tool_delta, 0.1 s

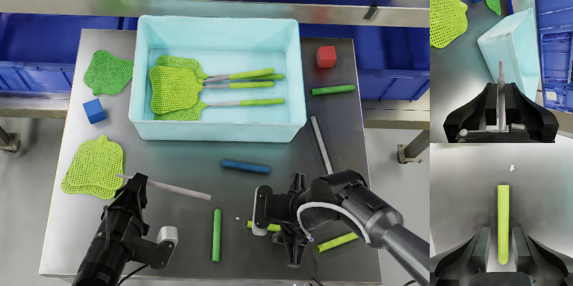R 147 830 203, -21 98 2, 13 1 99, 25. L -100 718 249, 20 43 88, 28 -89 37, 8. Camera 842, 3 91 41, 100 -3 0

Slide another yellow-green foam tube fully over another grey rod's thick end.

R501502500498501499499 L500500500500500500492
